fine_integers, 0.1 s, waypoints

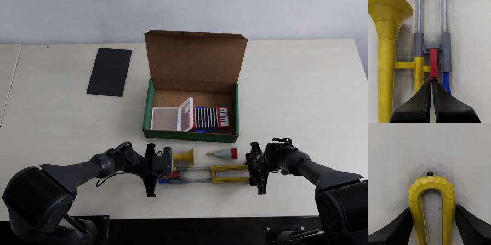R 215 -203 15, -1 15 -99, -100 -9 0, 55. L 194 86 31, 4 -42 -91, -100 -10 0, 2. Camera 9 -2 911, 39 3 -92, 5 -100 -1
21507,-20294,1524,-22404,20469,1696,5499,19423,8628,3067,20837,-18902,4558,248

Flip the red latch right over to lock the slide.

21362,-17182,1490,-22475,20426,1864,1442,19413,8641,2874,20716,-18999,4448,172
